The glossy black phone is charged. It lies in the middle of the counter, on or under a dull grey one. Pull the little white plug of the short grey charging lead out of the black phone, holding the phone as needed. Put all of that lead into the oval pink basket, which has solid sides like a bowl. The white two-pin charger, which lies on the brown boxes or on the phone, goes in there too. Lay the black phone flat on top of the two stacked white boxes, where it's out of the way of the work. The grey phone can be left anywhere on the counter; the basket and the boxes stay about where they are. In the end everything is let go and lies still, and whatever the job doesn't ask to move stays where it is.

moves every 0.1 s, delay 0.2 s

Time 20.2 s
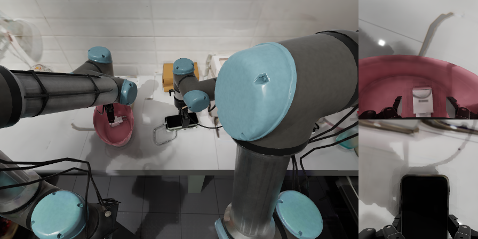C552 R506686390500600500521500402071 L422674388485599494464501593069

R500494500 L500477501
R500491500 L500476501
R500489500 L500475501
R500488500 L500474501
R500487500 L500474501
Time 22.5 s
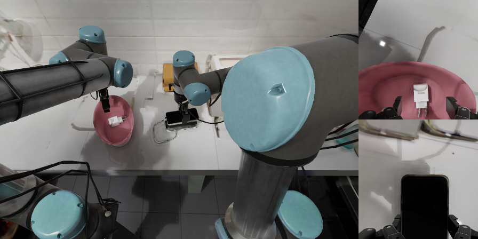C552 R506676390500600500519499402071 L422658389485599494464500593069

R512389497500517500490
R511406493500514500490
R508433493500510500490
R505459494500506500490
R503478496500503500490
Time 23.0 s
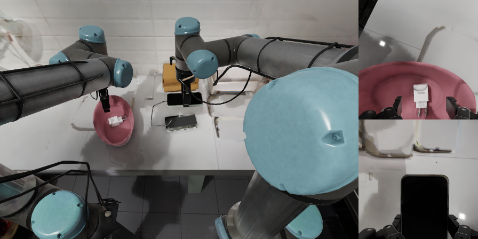C552 R509649391500600499505499400071 L422658389486599494464500593069

R502489498
R501494499
R501497500
hold
hold
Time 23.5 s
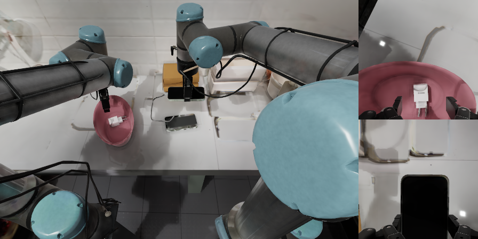C552 R510641390500600499501499400071 L422658389486599494464500593069

hold
R499502500
R499502500
R499502500
R500502500
R500502499
R500502499
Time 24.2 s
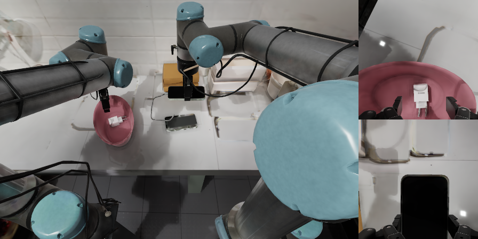C552 R510641390500600500501500400071 L422658389485599494464500593069

hold
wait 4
L514497503501502496500
L552488510503507487500
L604472515506514474500
L653451515509521461500
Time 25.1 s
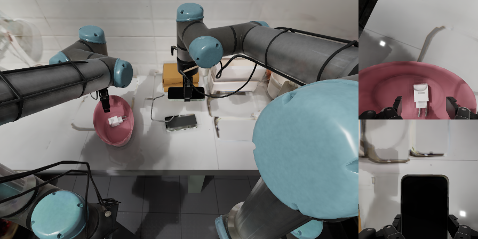C552 R510641390500600499501499400071 L424658389487599494465501594069

L634455512508519466500
L601463506506514474500
L610452498506518472500
L617443490506520469500
L598450490505517474500
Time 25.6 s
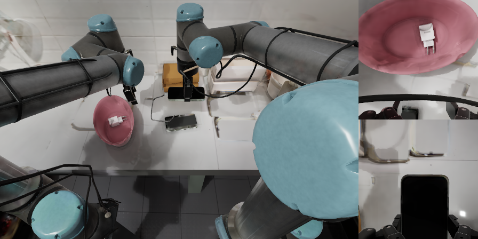C552 R510641390500600499501499400071 L457648393516599501480503598069

L585454488504516477500
L556468491503510485500
L534479494502507491500
L519487497501504495500
L510492499501502497500
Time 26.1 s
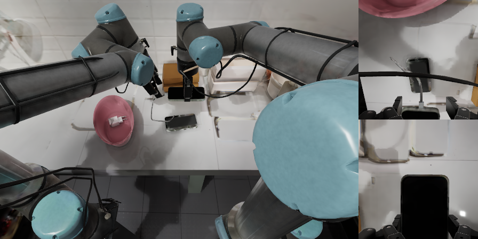C552 R510641390500600499501499400071 L484636390539592500497501600069

L505495500
L503496501
L501497501
L501498501
L500499500
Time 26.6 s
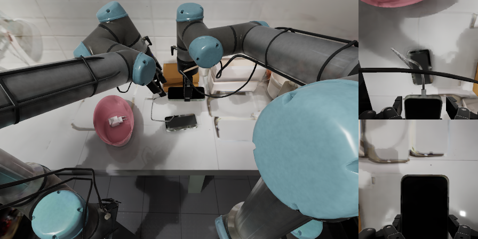C552 R510641390500600499501499400071 L487634389542591500499501600069

hold
hold
hold
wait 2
L499504500500500501461
L499507500500500501461
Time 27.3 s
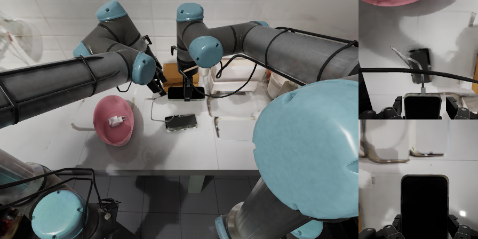C552 R510641390500600499501499400071 L488633390543590500499500600069

L499510500500500501461
L499511500
L499512500500500500467
L499511500500500500482
L499510500500500500495
